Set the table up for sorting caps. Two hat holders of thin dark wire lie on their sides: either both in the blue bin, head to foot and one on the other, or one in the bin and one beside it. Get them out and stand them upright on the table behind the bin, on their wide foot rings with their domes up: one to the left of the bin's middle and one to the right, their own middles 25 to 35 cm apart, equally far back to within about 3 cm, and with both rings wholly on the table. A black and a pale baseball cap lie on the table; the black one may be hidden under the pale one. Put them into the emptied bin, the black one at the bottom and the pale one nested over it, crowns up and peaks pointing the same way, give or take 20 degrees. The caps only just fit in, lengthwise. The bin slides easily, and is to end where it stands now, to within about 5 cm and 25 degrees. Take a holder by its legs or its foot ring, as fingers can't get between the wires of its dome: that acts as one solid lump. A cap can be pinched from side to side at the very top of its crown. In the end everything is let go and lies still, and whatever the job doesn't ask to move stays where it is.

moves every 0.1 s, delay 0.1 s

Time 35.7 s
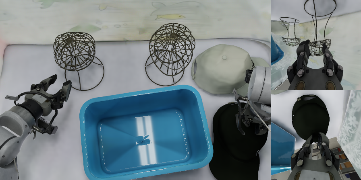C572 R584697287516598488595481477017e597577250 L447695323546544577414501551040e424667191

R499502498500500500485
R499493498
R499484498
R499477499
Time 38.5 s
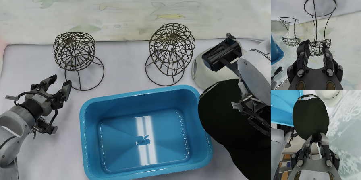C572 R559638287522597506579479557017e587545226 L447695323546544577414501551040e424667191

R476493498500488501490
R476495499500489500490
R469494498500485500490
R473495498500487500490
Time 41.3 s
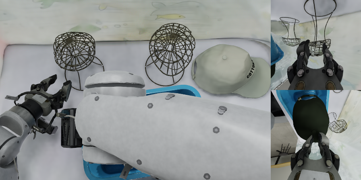C572 R496642279508598519494481598017e558550237 L447695323546544577414501551040e424667191

R496504499
R498502500
hold
hold
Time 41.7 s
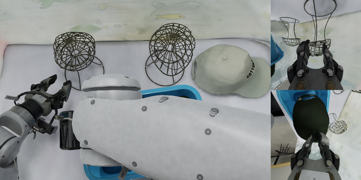C572 R495643279508598520493481598017e557551238 L447695323546544577414501551040e424667191

R497510498
R495519497500498501490
R497528497
R499532498
R501536498e497522519
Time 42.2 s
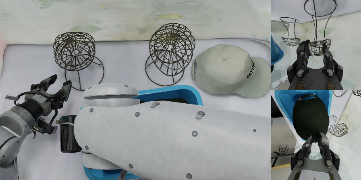C572 R494651279506598520492480598017e555554240 L447695323546544577414501551040e424667191

R501539497e498526522
R499528495
R499527496
R499533499
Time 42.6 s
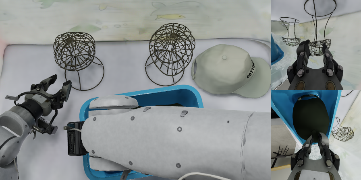C572 R494663279506598520492480598017e554561247 L447695323546544577414501551040e424667191

R501531498e497524515
R500531498e499527516
R498534498
R498529497
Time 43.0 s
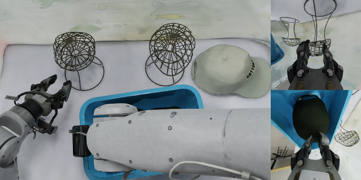C572 R494675279507598520492480598017e553569251 L447695323546544577414501551040e424667191

R500525498
R499522499e501523510
R500520499e503524511
R498515498
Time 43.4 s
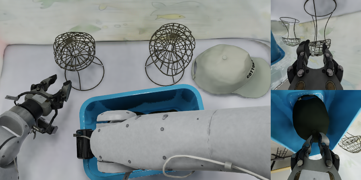C572 R494685279507598521491480598017e551577254 L447695323546544577414501551040e424667191

R498512498
R499511500
R500510499
R499508499e504514505
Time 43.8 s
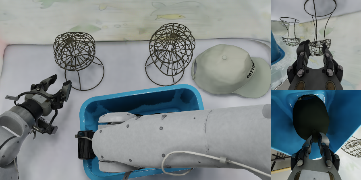C572 R494690278507598520492481598017e551581256 L447695323546544577414501551040e424667191

R499508499e505515506
R499508499
R499507499
R499505499
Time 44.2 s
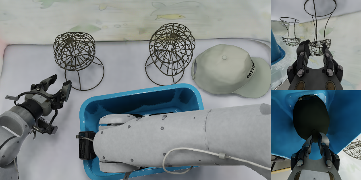C572 R494693278507598520492481598017e552585258 L447695323546544577414501551040e424667191

R499503499
R499502499
hold
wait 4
R500500499499500500526
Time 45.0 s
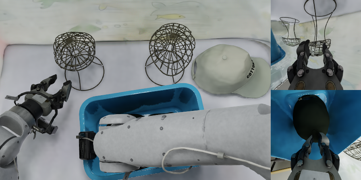C572 R494693278507598520492481598017e552586258 L447695323546544577414501551040e424667191

R500500499499500500526
R500500499500500500520
hold
hold
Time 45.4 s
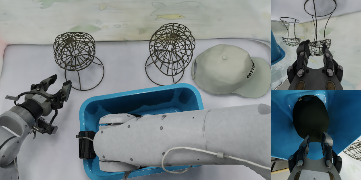C572 R494693279507598520492481598040e552586258 L447695323546544577414501551040e424667191

hold
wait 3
R500487499
R500473499
R508463509500501500500
